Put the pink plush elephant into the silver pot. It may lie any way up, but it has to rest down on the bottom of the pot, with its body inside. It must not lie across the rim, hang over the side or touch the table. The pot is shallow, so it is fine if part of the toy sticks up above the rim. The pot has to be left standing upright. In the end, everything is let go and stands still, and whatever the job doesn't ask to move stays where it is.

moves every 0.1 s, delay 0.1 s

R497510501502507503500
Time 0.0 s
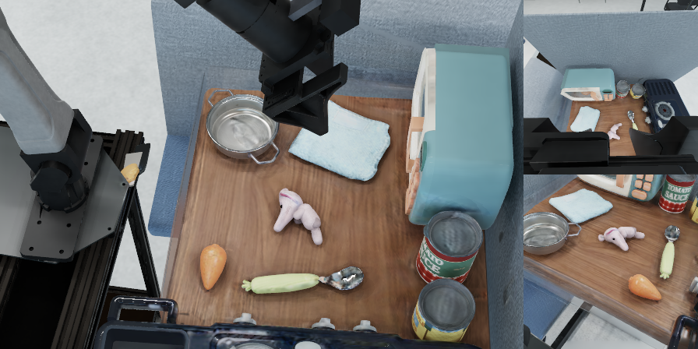C556 R520680394571570493489501401073

R495520501505514506500
R491533501507520510492
R488547504508523513492
R486559504509525516493
R485563503509526516500
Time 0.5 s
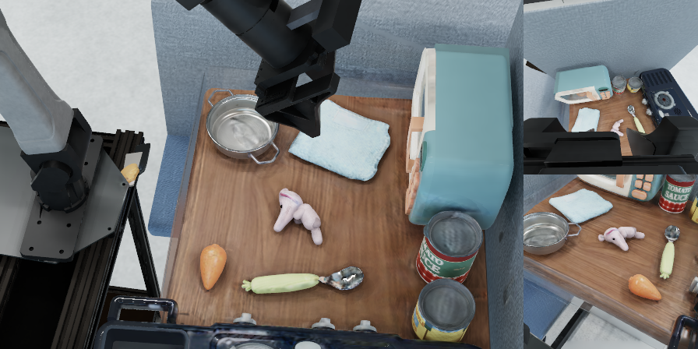C556 R519685395567573485472506404063

R486562501509526516491
R487559502509526515500
R491544502506519511500
R491541502506518510500
R492539502505517510500
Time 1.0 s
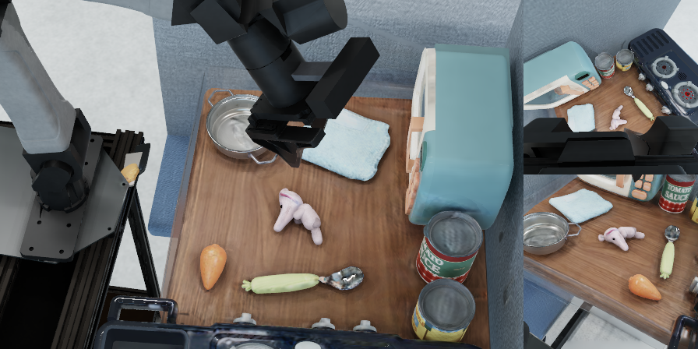C556 R516702395550583477446509416053

R491542502505516511500
R491536501504512509500
R492531501503510508500
R493528500503509507500
R493529500503509508500
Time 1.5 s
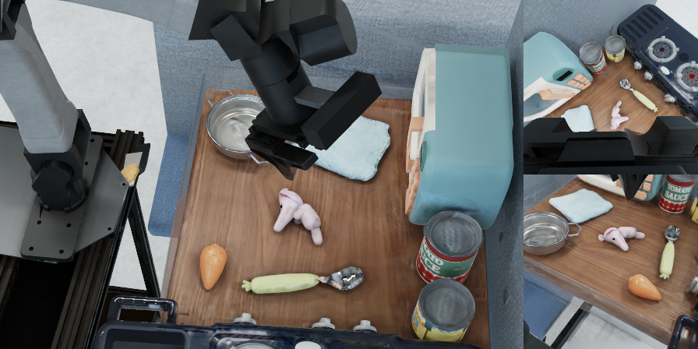C556 R516709395541587474434510426053

R492529499502508508500
R491527499502508508500
R491527499502508508500
R491526499502507508500
R491526499502507508500
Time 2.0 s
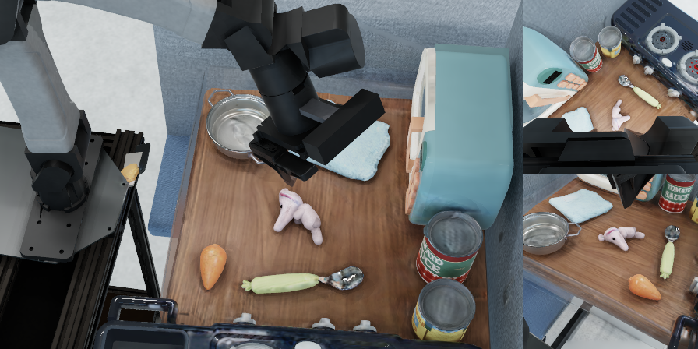C556 R516714395537589474428510431053

R490523498501505507500
R490520498501504506500
R490518498500503506500
R490517498500503506500
R490517498500503506500
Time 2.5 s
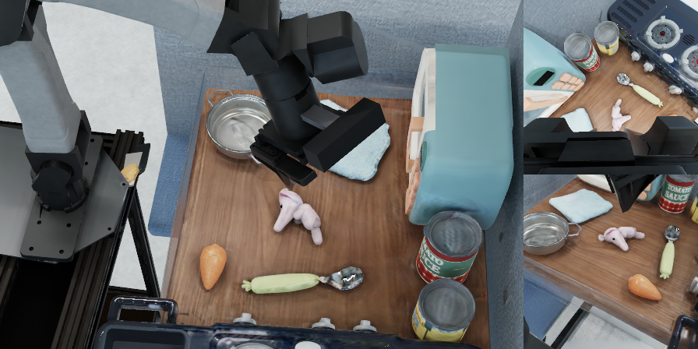C556 R516716395535590474426510434053

R490517498500502506500
R492514498500502505500
R495509498500501503500
R498503499
hold
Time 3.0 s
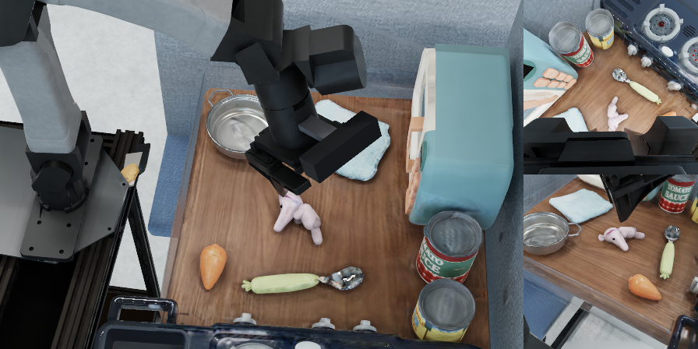C556 R514720395530592474424506435053

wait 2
R506510493500500501500
R510519488500500502500
R510523486500500504500
R506519490500498504500
R505515495500497503500
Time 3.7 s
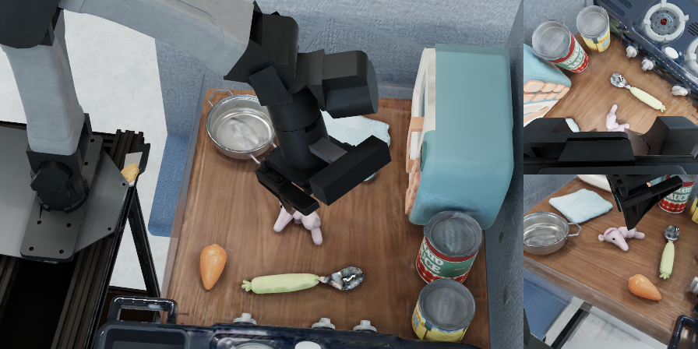C556 R517726391527592472422504438053

R504512498500496502500
R502512499501496503500
R501511499501497503500
R500510499501497503500
R501508500501497502500
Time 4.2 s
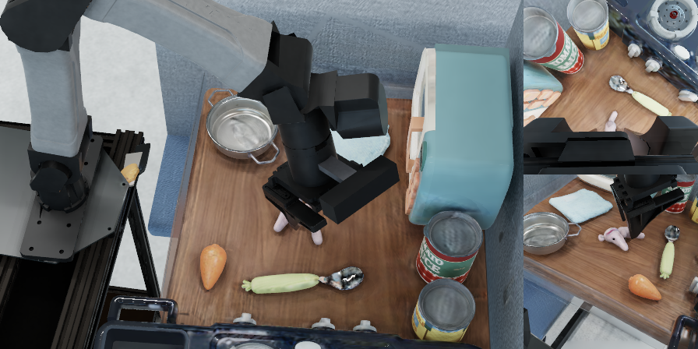C556 R518731389524593472422502438053

R501508501501497502500
R501509501501497502500
R501506501501497502495
R500503501501497502495
R500501501501497501490
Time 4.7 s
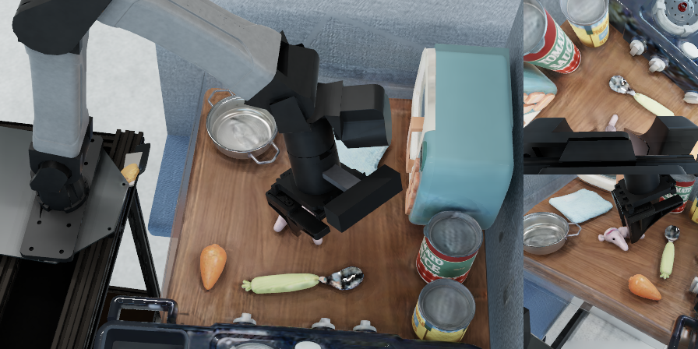C556 R519734389522594472422500438048

R501499502501497500490
R501499502501497500490
R501499502501497500490
R501499502501497500490
R501499502501498500490
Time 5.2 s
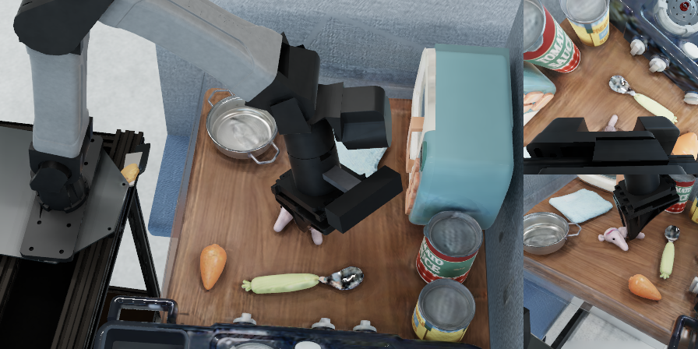C556 R518734389522594473422500437023

R501499501501499500491
R501499501501499500490
R501499500500500500494
R502499500500500499495
R501499500500500499495
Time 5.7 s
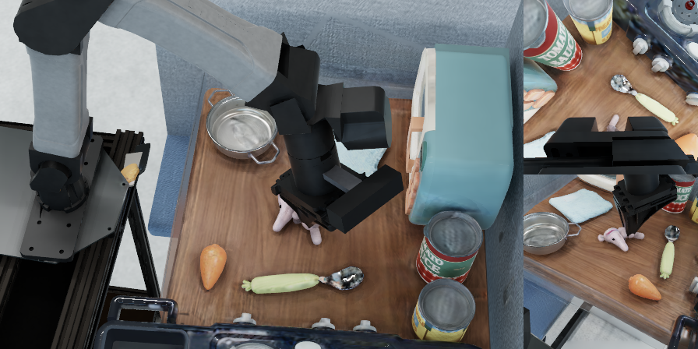C556 R518734389522594474424500435011

R501499500500500500505
hold
hold
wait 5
R501499500
hold
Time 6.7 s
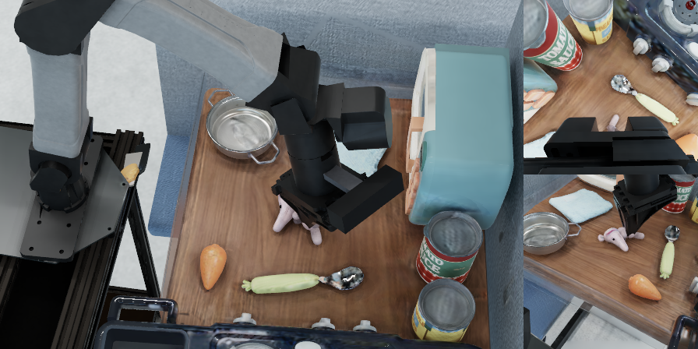C556 R518734389522594474424500435011

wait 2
R502491500499500497500
R504482499499500494500
R500469507498495490500
R497456514497489487500
R489457524497485486500
R480471535497483490500
R476488535497485495500
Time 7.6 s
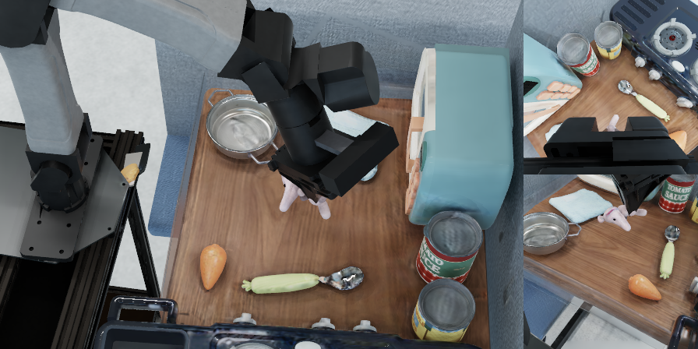C556 R519721393538589474430509429011

R476495536497486495500
R476496536497487494500
R479496532497489493500
R480498531496489492500
R480501529496490492500
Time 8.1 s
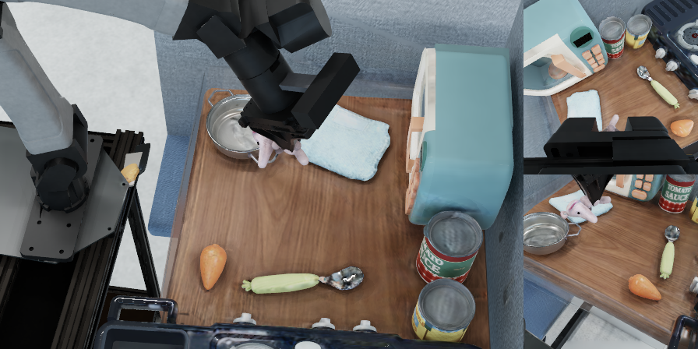C556 R512717408550585482448512416011

R479504528496491493500
R485503517497496494500
R487504513498498495500
R489505511498499495500
R488506512499498495500
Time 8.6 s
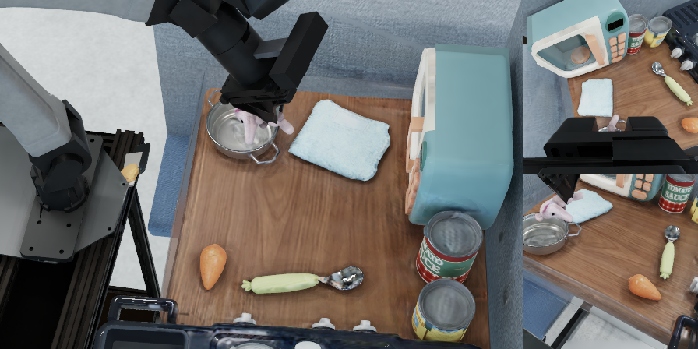C556 R507717419558581486461513409011

R489505510499498495500
R490505507499499496500
R491504506499500496500
R492505505499500496500
R492505505499500496500
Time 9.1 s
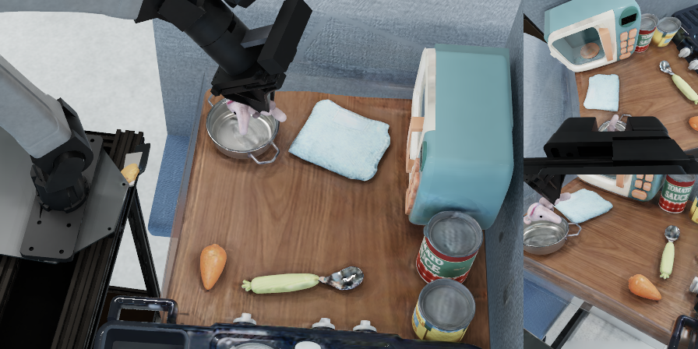C556 R504718424561578489466513407011

R492505505499500497500
R492504504
R494504501
R495504499
R495504498
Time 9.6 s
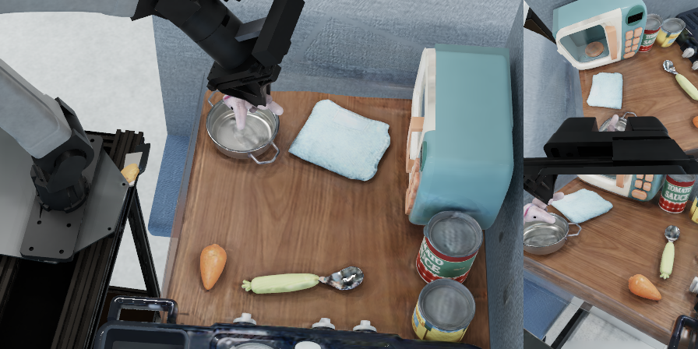C556 R503718426563577489468513406011

R495504498
R495504498
R496503498
R498501499
hold
